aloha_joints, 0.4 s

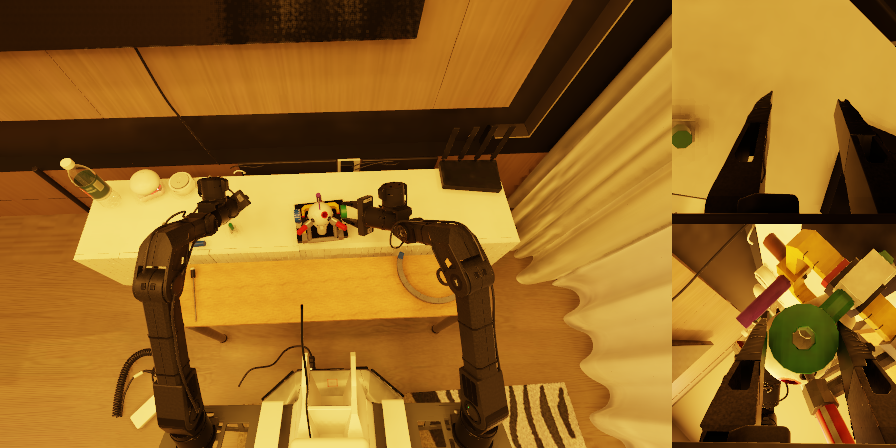R joints 23 114 -87 -13 26 95, 501 -45 132, 45 75 -49, -70 -5 -72, 40. L joints -6 108 -87 -2 -1 -38, 554 272 109, 68 -13 -73, 37 -79 49, 36. Camera 34 -14 982, 45 0 -89, -1 -100 0
[-0.104, 1.877, -1.516, -0.041, -0.023, -0.663, 0.36, 0.398, 1.984, -1.517, -0.234, 0.459, 1.655, 0.39]

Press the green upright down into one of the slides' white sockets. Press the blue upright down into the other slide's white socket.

[0.001, 1.962, -1.651, 0.033, -0.031, -0.415, 0.35, 0.400, 1.981, -1.515, -0.239, 0.459, 1.655, 0.00]
